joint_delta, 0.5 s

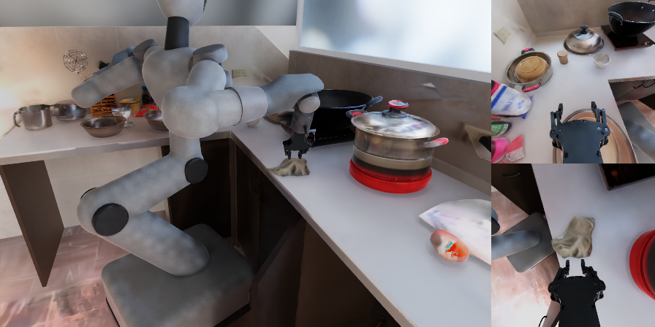R joints -76 48 70 -128 21 26 69, 219 -369 91, 30 38 -88, 83 -55 5, 29. L joints 60 34 -79 -125 -39 41 -61, 254 445 191, 76 -26 -60, -34 -94 -2, 70. Camera -516 -1011 501, 57 71 -42, 78 -63 0

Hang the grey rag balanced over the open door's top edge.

R507534490509502499499501
